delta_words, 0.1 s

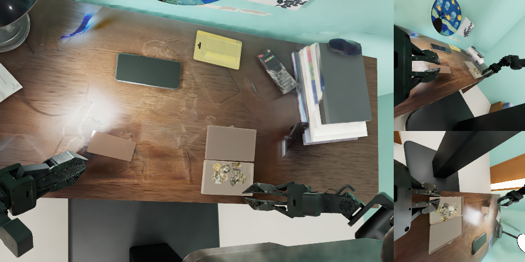R 396 836 -73, -69 73 4, 6 0 100, 9. L -27 778 11, 81 45 37, -4 67 -74, 15. Camera 856, 29 95 11, 96 -29 0

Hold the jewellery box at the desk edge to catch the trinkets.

R right 1 near 1 tipaway 0 close 1 L tipaway 0 open 2
